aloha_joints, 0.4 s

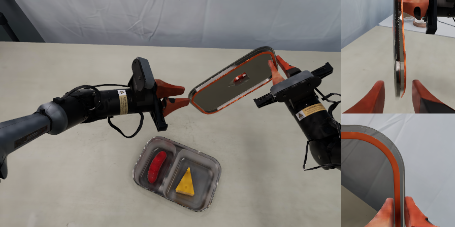R joints 0 96 -38 -23 -56 -16, 445 -228 247, 95 31 1, 26 -81 52, 11. L joints -20 108 -60 74 -54 -51, 373 -9 200, 31 -92 -24, -94 -33 5, 29. Camera 64 2 648, 50 2 -86, 5 -100 0
[-0.344, 1.879, -1.048, 1.290, -0.947, -0.890, 0.29, -0.008, 1.683, -0.663, -0.400, -0.976, -0.286, 0.11]

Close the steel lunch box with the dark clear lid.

[-0.381, 1.905, -1.080, 1.256, -0.922, -0.880, 0.29, -0.008, 1.683, -0.663, -0.400, -0.976, -0.286, 0.00]
